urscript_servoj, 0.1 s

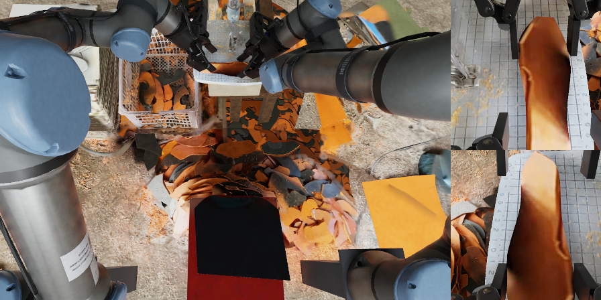R joints -65 -129 -100 -21 123 -58, 621 -78 18, 2 61 -79, 100 -3 0, 54. L joints -98 -127 -92 -48 54 84, 628 7 46, -4 -59 -81, -100 6 1, 64. Camera 74 -9 758, 35 -2 -94, -2 -100 1
servoj([-1.1262, -2.2545, -1.7489, -0.3724, 2.1502, -1.0168]) # right
rq_move(97) # right
servoj([-1.7087, -2.2203, -1.5980, -0.8384, 0.9408, 1.4587]) # left
rq_move(70) # left

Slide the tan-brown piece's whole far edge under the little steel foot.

servoj([-1.1475, -2.2483, -1.7573, -0.3835, 2.1584, -1.0392]) # right
rq_move(118) # right
servoj([-1.7112, -2.2306, -1.5848, -0.8413, 0.9411, 1.4561]) # left
rq_move(68) # left
